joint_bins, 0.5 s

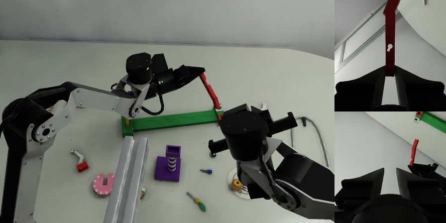R joints 52 52 37 -14 54 -9, 272 -178 280, 95 -10 -29, -7 84 -54, 24. L joints -30 122 75 46 28 -51, 463 -82 230, 51 -86 -1, 53 33 -78, 14. Camera -122 -37 708, 66 5 -75, 8 -100 0

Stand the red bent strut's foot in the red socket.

40 97 137 78 44 162 68 129 183 213 81 173 193 0
